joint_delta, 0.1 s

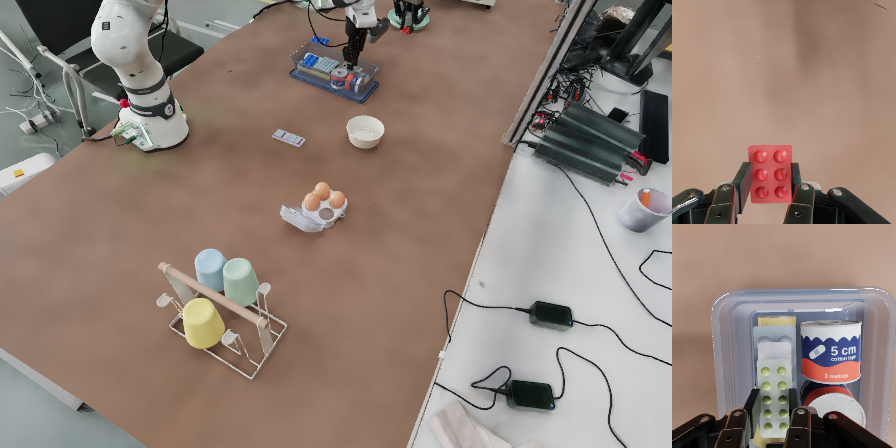R joints 35 38 22 -96 -14 131 65, 380 30 74, -3 1 -100, -3 -100 -1, 28. L joints 7 13 -34 -129 13 139 61, 478 295 116, -2 2 -100, -99 10 2, 37. Camera 884 -1138 848, -24 54 -81, 89 46 4

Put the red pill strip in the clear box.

R512496489505487493516512 L479472479474475511453463
